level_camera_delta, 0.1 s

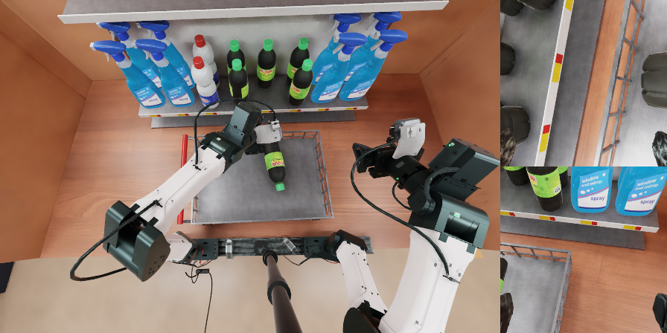R 315 479 209, -14 58 80, 99 0 16, 93. L 19 595 319, 35 72 60, 20 57 -80, 87. Camera 792, -1 95 30, 100 1 0

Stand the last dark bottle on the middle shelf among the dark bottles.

R500500500500500500501 L520490487504523515501
